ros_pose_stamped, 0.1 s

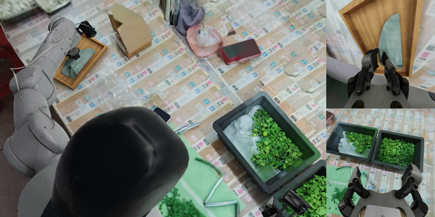R 454 -259 239, 81 8 -58, 12 -99 3, 121. L 319 738 45, 10 26 -96, 4 -96 -26, 8. Camera 13 -204 1451, 28 33 -90, 77 -64 0
right_pose: {position: {x: 0.4544, y: -0.2592, z: 0.2387}, orientation: {x: -0.887, y: -0.060, z: -0.457, w: 0.017}}
right_gripper: {position: 0.1206}
left_pose: {position: {x: 0.3189, y: 0.7379, z: 0.0454}, orientation: {x: -0.990, y: -0.015, z: -0.054, w: 0.133}}
left_gripper: {position: 0.0085}

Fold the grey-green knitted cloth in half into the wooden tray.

left_pose: {position: {x: 0.3200, y: 0.7366, z: 0.0445}, orientation: {x: -0.990, y: -0.015, z: -0.054, w: 0.131}}
left_gripper: {position: 0.0000}
